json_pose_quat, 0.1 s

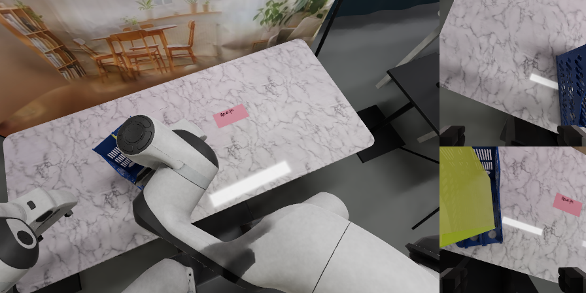R 299 15 371, 10 -14 -99, 35 -92 16, 78. L 269 391 339, 2 -1 -100, 38 -92 1, 78. Camera 81 -16 986, 33 -14 -93, -38 -92 0
{"right": {"position": [0.299, 0.015, 0.371], "rotation": [0.076, 0.980, 0.181, 0.036], "gripper": 0.078}, "left": {"position": [0.269, 0.391, 0.339], "rotation": [0.006, 0.981, 0.195, 0.009], "gripper": 0.078}}

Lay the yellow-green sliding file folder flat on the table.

{"right": {"position": [0.295, 0.051, 0.370], "rotation": [0.084, 0.977, 0.197, 0.017]}, "left": {"position": [0.264, 0.395, 0.339], "rotation": [0.004, 0.982, 0.190, 0.000]}}
